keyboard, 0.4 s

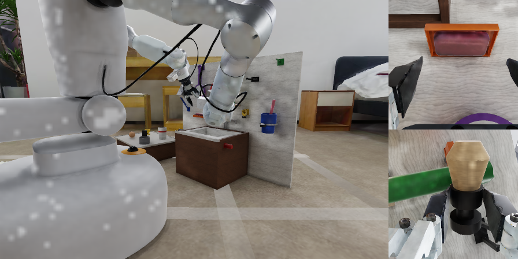R 174 -8 1029, 33 -31 89, -1 -95 -32, 30. L 17 93 1241, 39 85 36, -69 1 73, 81. Camera 448, 0 18 98, 100 0 0

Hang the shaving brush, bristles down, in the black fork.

R> d10 r5 s6 k5 l15 x16 L> x1
